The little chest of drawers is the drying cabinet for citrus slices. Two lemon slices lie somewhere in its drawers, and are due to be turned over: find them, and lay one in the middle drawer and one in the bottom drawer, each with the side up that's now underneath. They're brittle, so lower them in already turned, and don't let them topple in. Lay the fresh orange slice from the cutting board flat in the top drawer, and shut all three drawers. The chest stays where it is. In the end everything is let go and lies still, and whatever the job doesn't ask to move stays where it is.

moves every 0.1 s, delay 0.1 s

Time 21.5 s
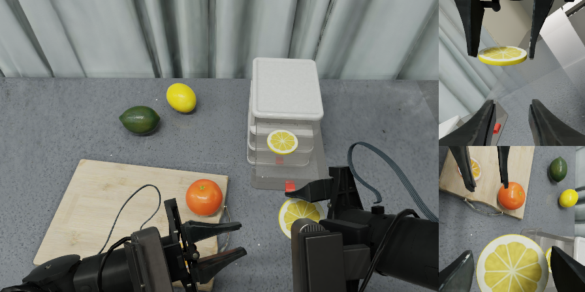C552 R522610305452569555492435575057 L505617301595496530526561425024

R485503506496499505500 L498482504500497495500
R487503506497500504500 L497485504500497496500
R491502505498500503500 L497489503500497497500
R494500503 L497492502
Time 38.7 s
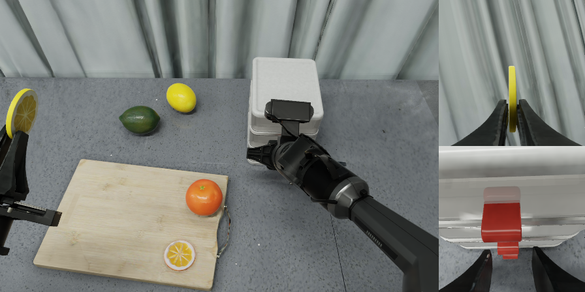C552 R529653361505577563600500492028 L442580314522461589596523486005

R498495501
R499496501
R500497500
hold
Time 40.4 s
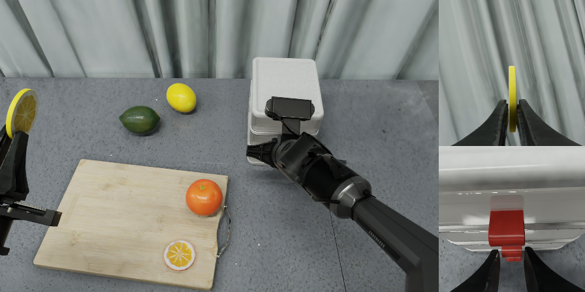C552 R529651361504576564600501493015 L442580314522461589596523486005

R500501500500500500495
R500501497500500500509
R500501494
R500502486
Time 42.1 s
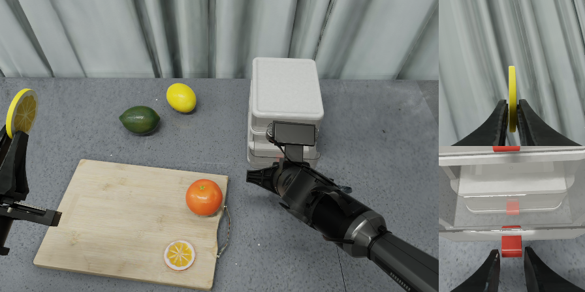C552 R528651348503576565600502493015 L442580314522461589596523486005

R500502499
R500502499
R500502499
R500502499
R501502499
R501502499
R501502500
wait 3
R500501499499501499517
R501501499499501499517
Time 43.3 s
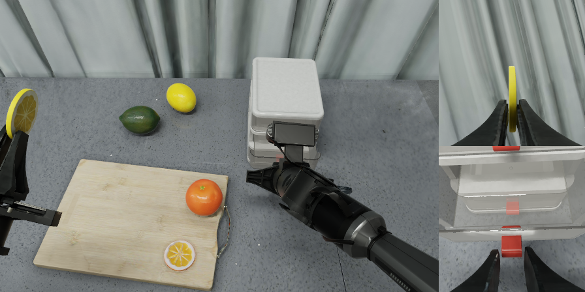C552 R528652348504576565600501493019 L442580314522461589596523486005

R500501500500500500509
R500499502
R500499502
R499499503
R499490501
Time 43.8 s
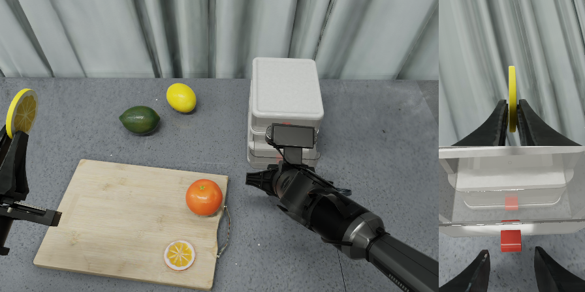C552 R528652347505576564600501492031 L442580314522461589596523486005

R500482498
R500468500497500500500
R501456501494500500500
R502460512492500500500
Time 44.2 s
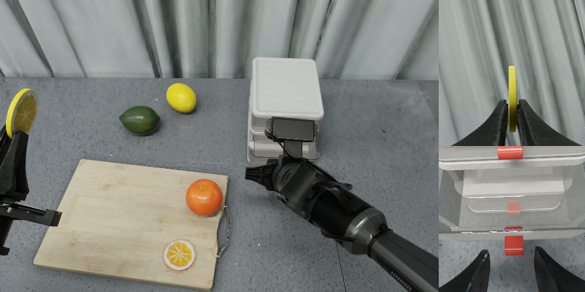C552 R528647348504577563600501492031 L442580314522461589596523486005

R503473522491499500500
R503497526493499500500
R501513524495499500500
R499519518
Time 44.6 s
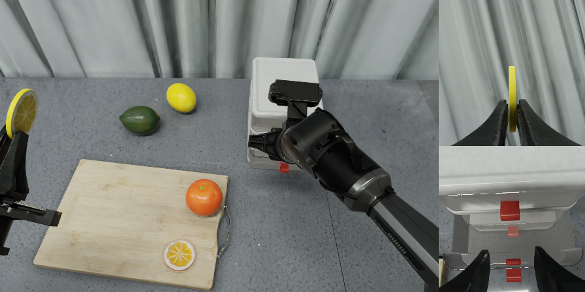C552 R529640355504582557600500492031 L442580314522461589596523486005

R498518515
R497510511502499502500
R497504508503499502500
R497500504503499502500
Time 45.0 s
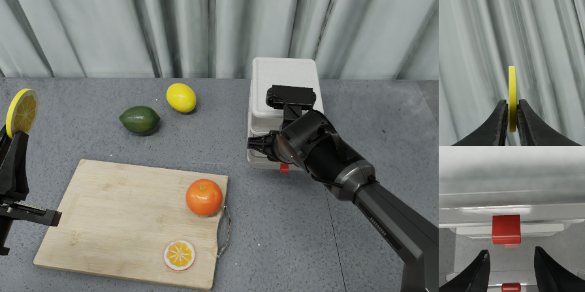C552 R529647359505584554600499492031 L442580314522461589596523486005

R498497502
R499496497
R499496492
R498496480
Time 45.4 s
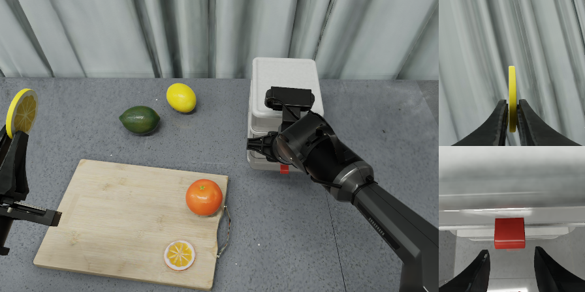C552 R529648359504583555600500492031 L442580314522461589596523486005

R497493469
R496492463
R495492461
R495492466
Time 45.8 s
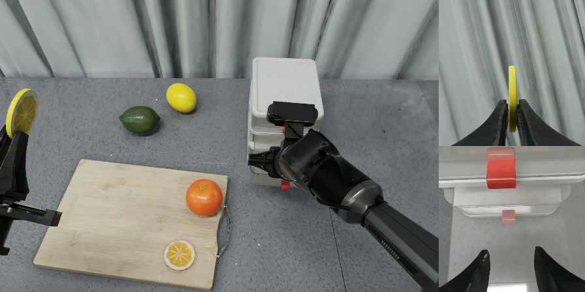C552 R529649350505584555600499492031 L442580314522461589596523486005

R496493471
R497495480
R497496486
R498497492
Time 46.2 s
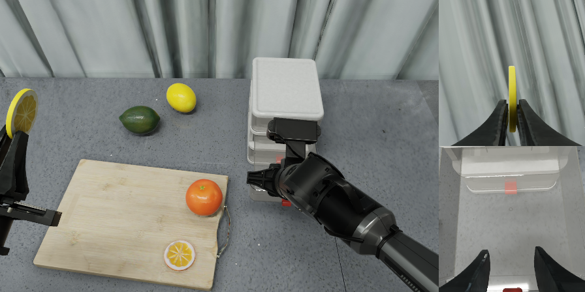C552 R528647341504583556600500492031 L442580314522461589596523486005

R498497495
R498497497
R499497498
R499497498
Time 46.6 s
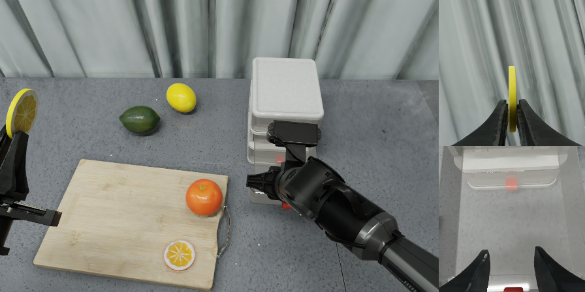C552 R528647340504583556600501492031 L442580314522461589596523486005

R499497498
R499498499
hold
hold
hold
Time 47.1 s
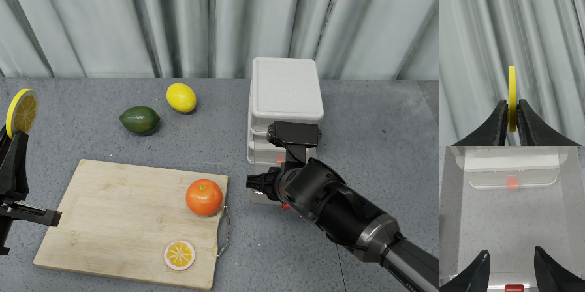C552 R528647339504583556600501492031 L442580314522461589596523486005

R500495504 L507502502498504498500
R500491507 L513504504497508495500
R500471504500499499540 L528510510492518489500
R502456499499498499540 L540515514488526485500
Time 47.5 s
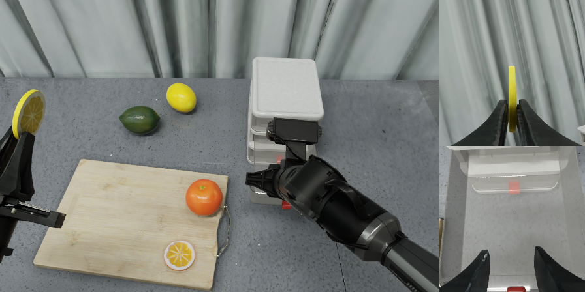C552 R527644341503582558600501493038 L445581315526462589596519480005

R502452486502487494529 L552520513485532481500
R502454474506476490510 L559520508483535481500
R500456467509468487500 L561521502481535482500
R498460465510466485500 L562522497480535482500
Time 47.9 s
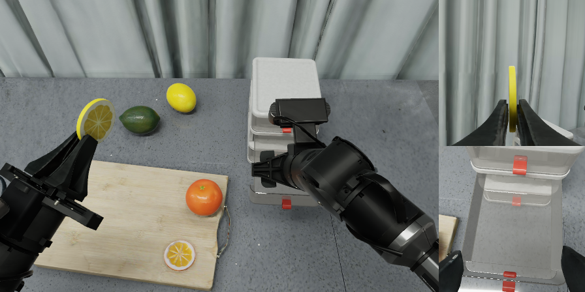C552 R528628336499579562599495509074 L461589319548471582585493448005

R496465465509465485500 L562521491478534483500
R496469467509465485500 L561520486477534484500
R493477469509464485500 L559522481475533485500
R490484470509464485500 L557519474475533486500
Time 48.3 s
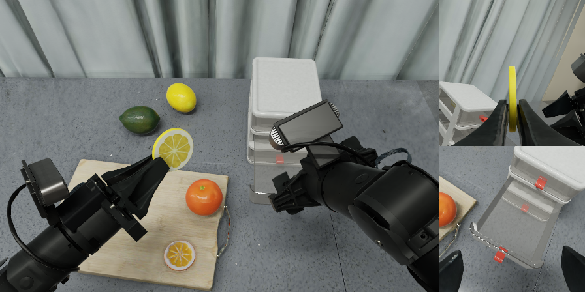C552 R529615325486572568586476544074 L482600318573483566556460428005

R488490472509463485500 L555519468474532487500
R486493473510463486500 L553519465473531489500
R484494474510463486500 L550514469476526491500
R484494476510464487500 L548508475480522493500
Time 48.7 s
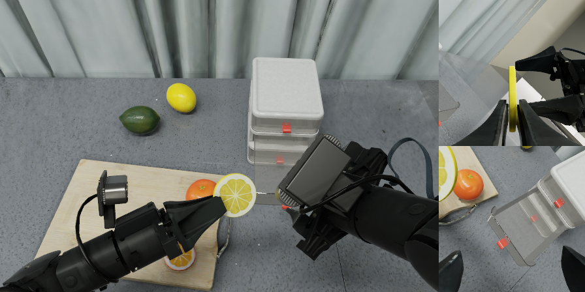C552 R528610314471569566556456570074 L500611308590492542525430433005

R483494477510464488500 L538498487489513495500
R484495476508465489500 L529489496497506496500
R484497479506469490500 L518484500501501496500
R484497482505473492500 L510484502503499496500
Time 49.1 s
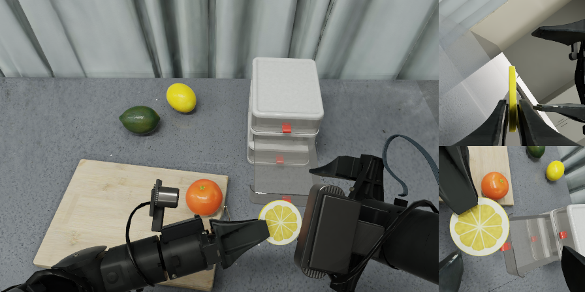C552 R526606306458567561517440578074 L513615304596495528513420442005

R485497489502481496500 L503485501503498497500
R486497494501487499500 L500485500503499497500
R486498498499493502500 L499484498504499497500
R487499501497496504500 L498484498504499497500
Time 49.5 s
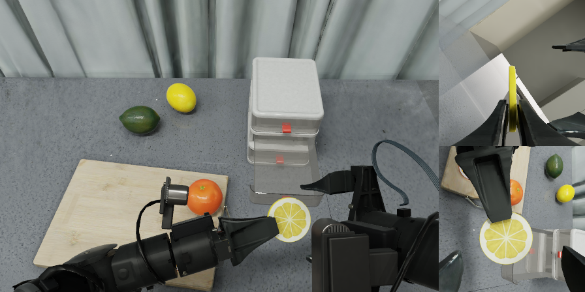C552 R526606301453569555495435576074 L516615305596495529513419443005

R487499503497497504500 L498484498504499497500
R487499503496498504500 L498484498503499497500
R487499503496498505500 L498486498503499498500
R487500503496499505500 L497489497503500498500
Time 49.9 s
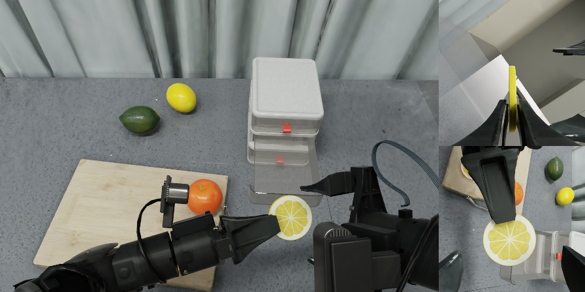C552 R525605301452568555493435575074 L516614305595494529513419442005

R488502504497499504500 L498492497
R491501504498499502500 L499495498
R494500503 L499497499
R497499502
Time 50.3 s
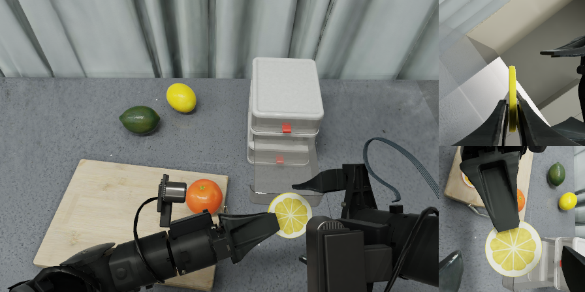C552 R523605302449569552494437577074 L515612305595493529512420441005

hold
hold
hold
R499502502
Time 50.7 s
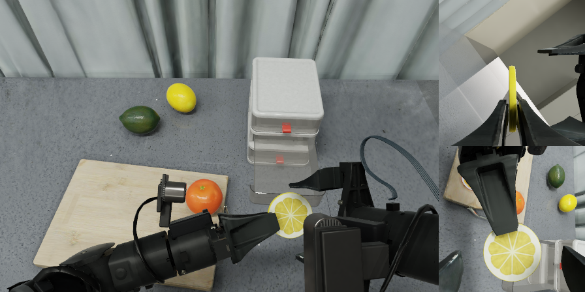C552 R522605302449568552495437577074 L515611304595492529511421440005

R498504503
R496509507
R494515509
R494517510
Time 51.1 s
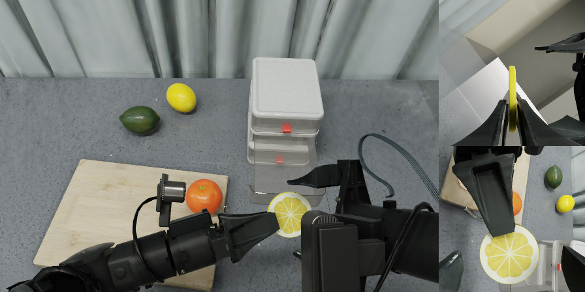C552 R521606303448567553495436577074 L515611305595492529511421440005

R494516509
R495512506
R497509504
R499506501
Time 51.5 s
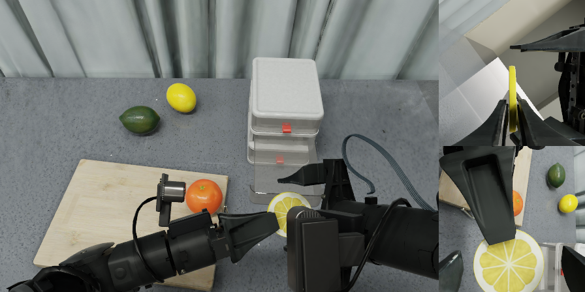C552 R520610307449568553495436577074 L515611305595492529511420440005

R499504499
R500503498
R500503498
R500503498
R500503498
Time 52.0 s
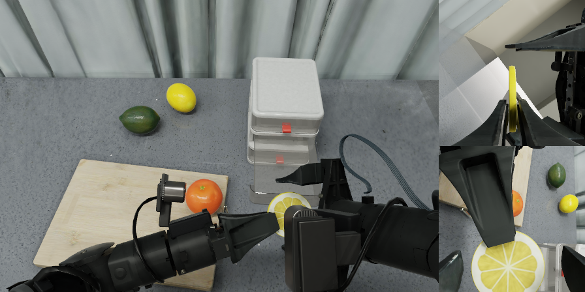C552 R519611307449568553495436577074 L515611304595492529511421440005

R500502499
hold
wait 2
R500499499500500500495
R500499499500500500495
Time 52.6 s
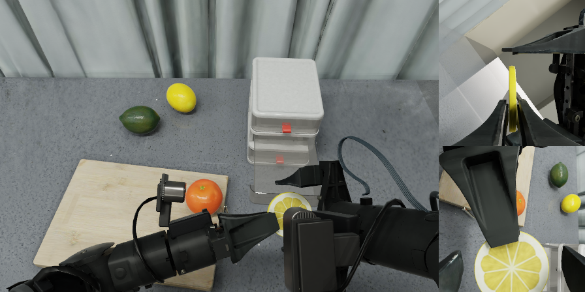C552 R519612307449568552494437577073 L515611304595492529511421440005

R500499499500500501492
R501499500500501501492
R501500500500501500492
R501499500500500500492
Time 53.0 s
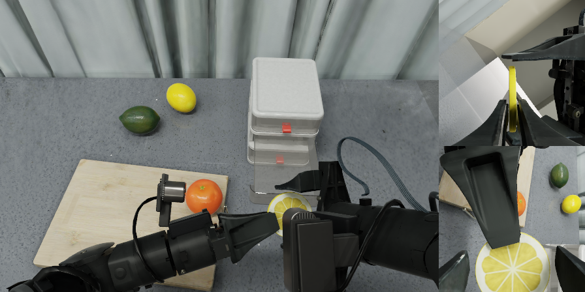C552 R519612307449568552495437578063 L515611304595492529511421440005

R501499500500500500492
R501499500501500500492
R501499500501500500492
R501499500500500500495
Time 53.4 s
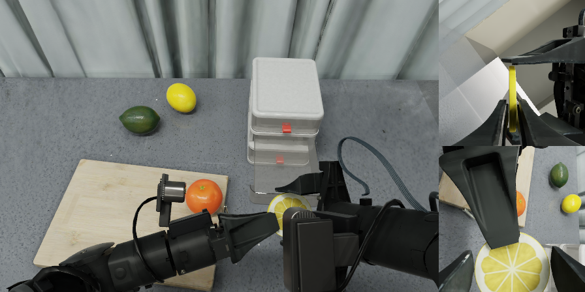C552 R519612307449568552495437578057 L515611304595492529511421440005

R501500500500500500495
R501500500500500500506
hold
hold
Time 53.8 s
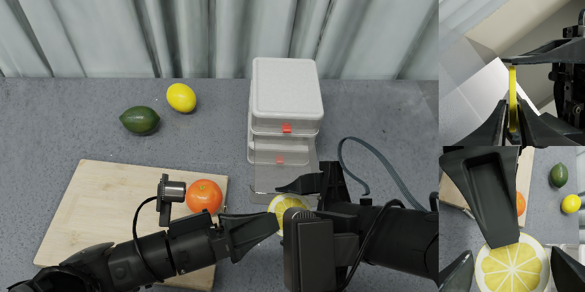C552 R519612307448568552495437578057 L515611304595492529511421440005

hold
L500500500500499500519
L500501500499499500519
L500501500500500500511
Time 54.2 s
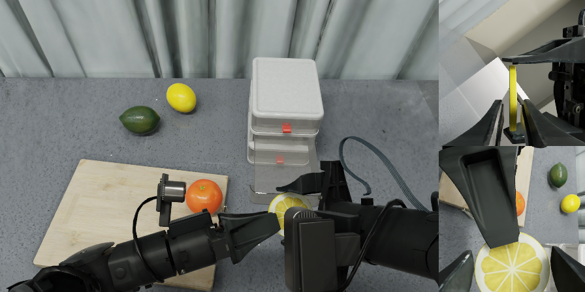C552 R519611307448568552495437577057 L515611305595492529511421440017

hold
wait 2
L492502497
L484503494
L467500497505495502500
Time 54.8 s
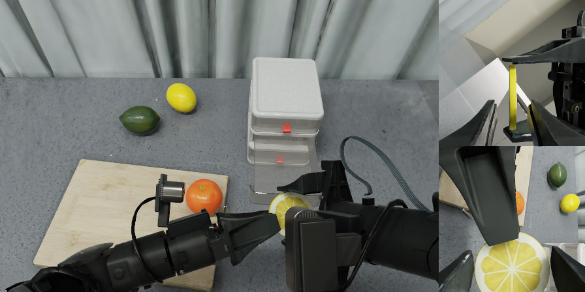C552 R520611307449568552496437577057 L514611304595491529511421440023

L455496501511490503500
R500503503499504501500 L454489512519484505500
R501505506498509503500 L457484521524479507500
R503510515494521508500 L459482525526476510500
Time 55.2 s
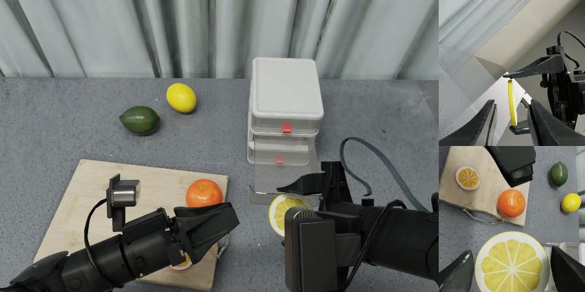C552 R520612307449568552497438578057 L500607306591487539520431430023

R506512523492531512500 L457483527525473512500
R507515529491538515500 L455485527524471513500
R508517533490542516500 L453486526523470513500
R508518534490543516500 L452487523521470514500
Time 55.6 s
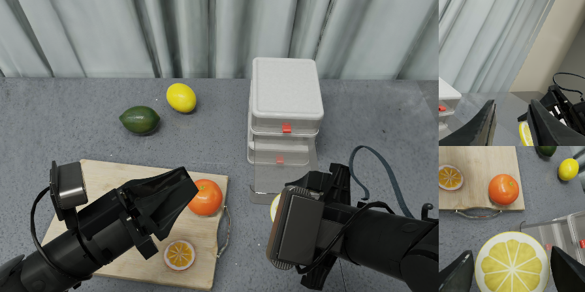C552 R521617311460569560530448580057 L486597312579479557547460421023

R509517534491543516500 L451488520519470515500
R509517533492543515500 L450489517518469517500
R510515533492543515500 L450490514517469517500
R511513537493542514500 L450491511515468518500
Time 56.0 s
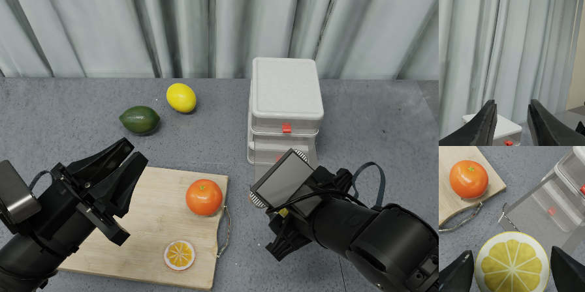C552 R523626320479573565573468560057 L470589316562470573574491434023

R513512540493541513500 L450493508513468519500
R515512548493539511500 L452495505511468519500
R517511554494536509500 L453496503510469519500
R518507551496530507500 L459499503506472517500
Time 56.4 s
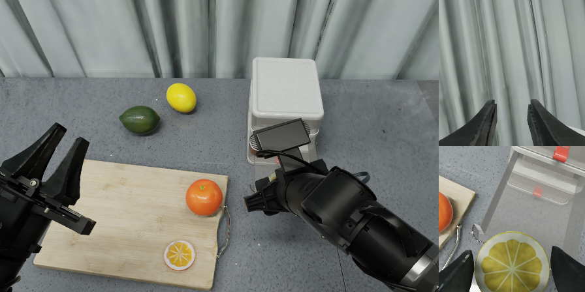C552 R524633333495579561596488523057 L455581315541462583591520464023

R517504544497526505500 L465502504504476515500
R515498530498518503500 L475507507500482510500
R514494520500513501500 L482509509498488507500
R513489510502507499500 L489512511495493504500
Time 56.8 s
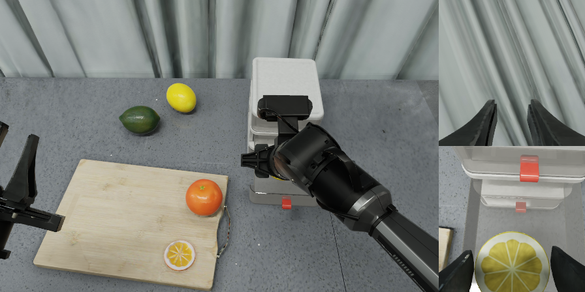C552 R525639346504584554600496498057 L445577311526456586593536490023

R512486504503504498500 L494514513494496502500
R512485501503503498500 L498515514494498501500
R512485501504502497500 L498515514493499501500
R512485501504502497500 L498515514493499500500
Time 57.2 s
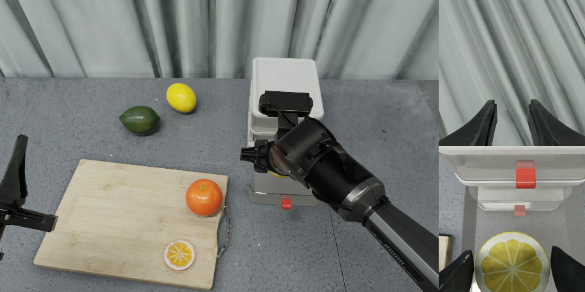C552 R525640348505585553600498494057 L443576311524455586592539495023

R512485501504502497500 L498515515493499499500
R511486500503502497500 L498513513494499500500
R508487500503501498500 L499511511495499500500
R505491500 L499506506
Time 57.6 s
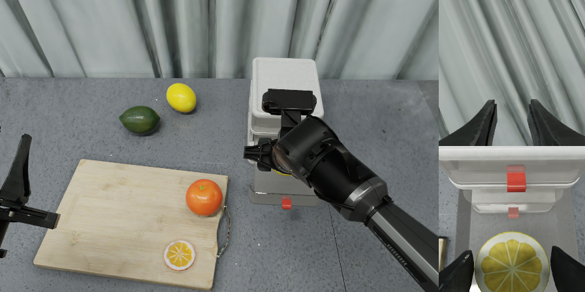C552 R527638348507584554600496493057 L442578313523458588592538494023

R502496500 L500503503
hold
hold
hold
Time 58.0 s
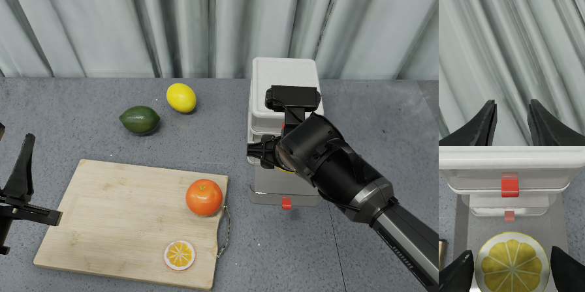C552 R528636348508583556600495493057 L442580314522461589592538494023

R500506502498500500500
R499512503495500500500
R499524505491500500500
R497535506487500501500
R497539505488500501500
R497538503491499501500
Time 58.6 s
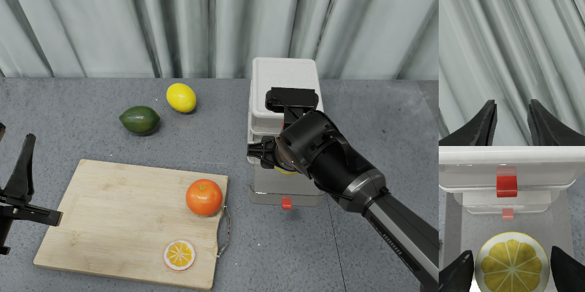C552 R529642350508587549600495492057 L442580314523461589592538494023

R496529501495499501500
R496522501
R496516500
R496512499
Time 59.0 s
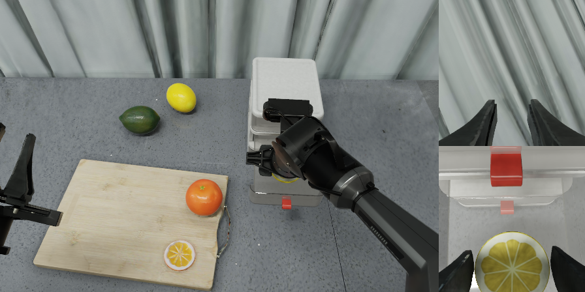C552 R529649350508589545600495492057 L442580314523461589592538494023

R497510499
R497508499
R497508499
R498508499
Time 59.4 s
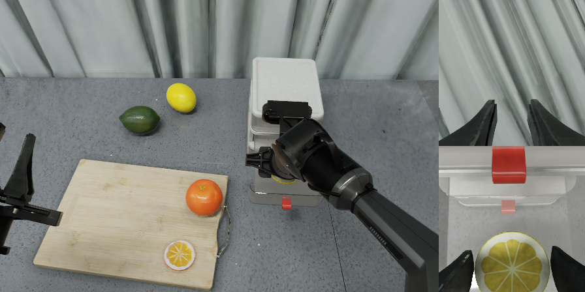C552 R529650350508589545600495493057 L442580314522461589592538494023

R497507499
R498506499
R498504499
R499502499
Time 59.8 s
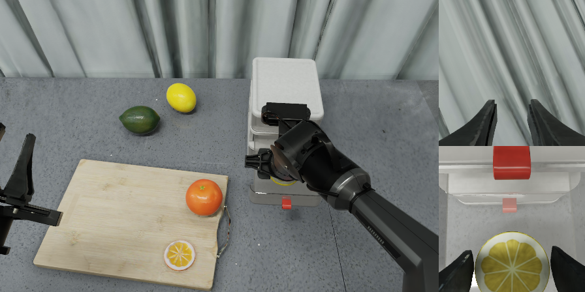C552 R528652350508589544600495493057 L442580314522461589592538494023

hold
hold
hold
hold
R500500500500500500514
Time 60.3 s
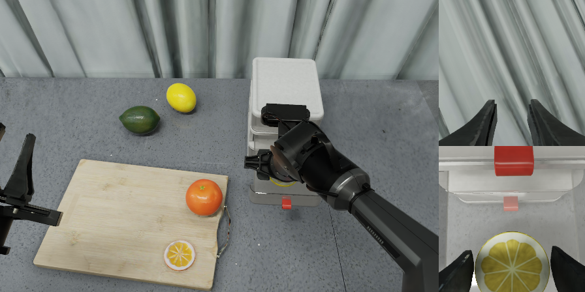C552 R528652350507590544600496493057 L442580314522461589592538494023

R500500500500500500505
hold
hold
hold
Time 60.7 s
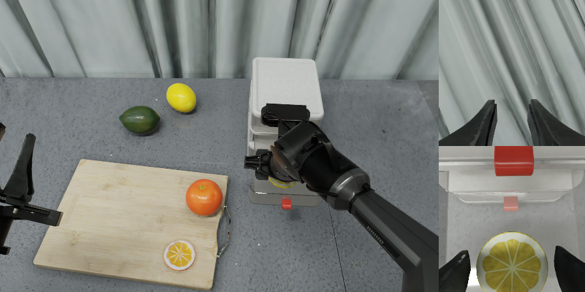C552 R528652350507590544600496493062 L442580314522461589592538494023

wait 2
R500494500
R500489500
R501472497505500499500
R501456493509500499500
R500453472515499500495
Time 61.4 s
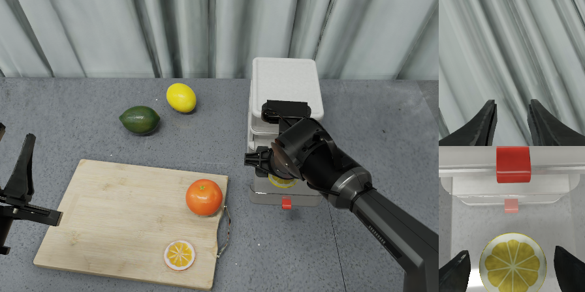C552 R528649350507589545600496492062 L442580314522461589592538494023

R499456454519499501495
R497476439519499502492
R495492435518500504492
R496520457512500503492
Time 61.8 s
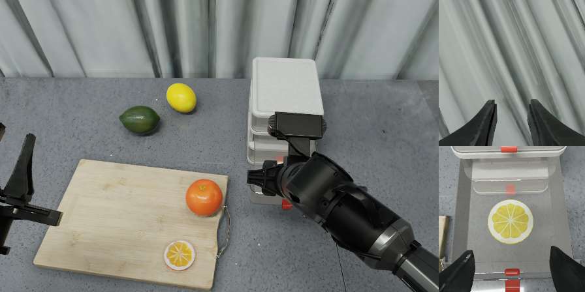C552 R527638334505580560600499492054 L442580314522461589592538494023

R498541481508500501492
R499541509504499498492
R498532523503499497492
R500518538502498496495
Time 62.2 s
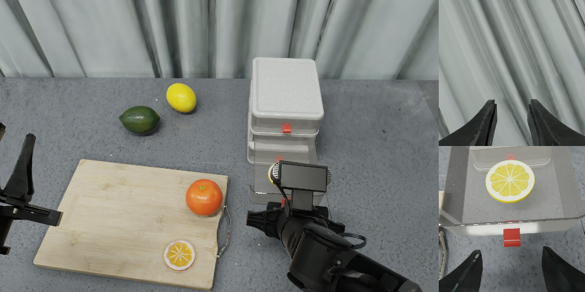C552 R526649328503574567600505491040 L442580314522461589592538494023

R503510546501499496500
R503503554501499496500
R502500558500498496500
R503499559500498496500
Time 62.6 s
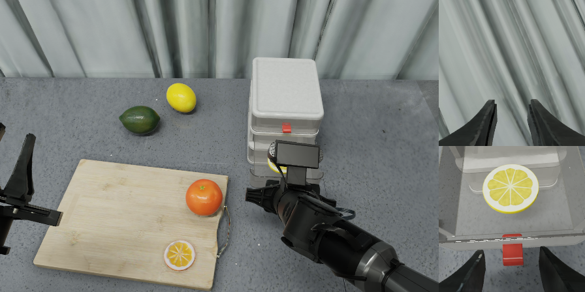C552 R527651341504574567599504491039 L442580314522461589592538494023

R503499559500498497500
R502499545500498497500
R500498532
R499497520
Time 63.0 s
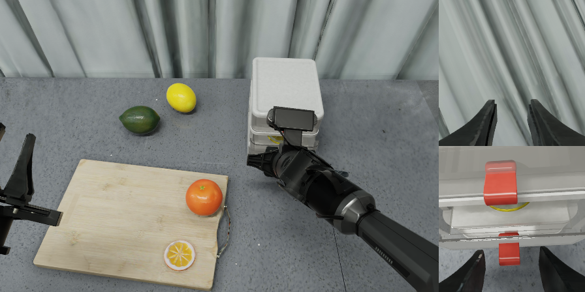C552 R529652358505575566600502491039 L442580314522461589592538494023

R499495515
R500495511
R500495508
R500494505
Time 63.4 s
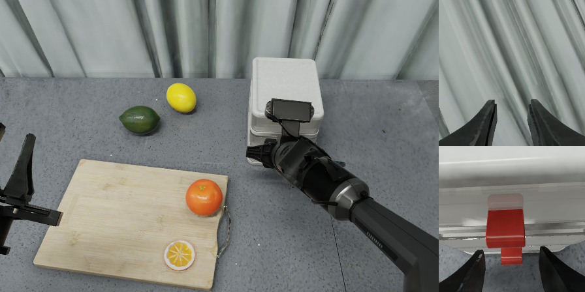C552 R529653362504575566600501492039 L442580314522461589592538494023

R500494503
R500494503
R500494503
R500494503
